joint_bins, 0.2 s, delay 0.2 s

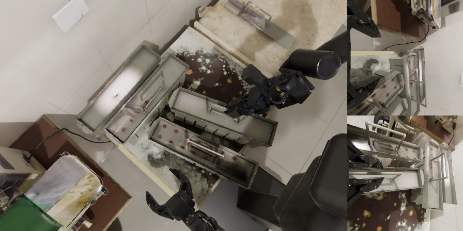R joints 81 -98 -73 -149 -132 22 -49, 327 -126 255, 41 36 -84, 27 -93 -26, 20. L joints 24 21 19 -159 52 71 24, 382 232 230, 82 -11 -56, -13 -99 0, 103. Camera 341 192 1065, 16 -21 -96, -79 -62 0

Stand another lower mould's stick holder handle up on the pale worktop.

126 129 126 127 125 129 127 0 128 128 128 128 128 128 128 255
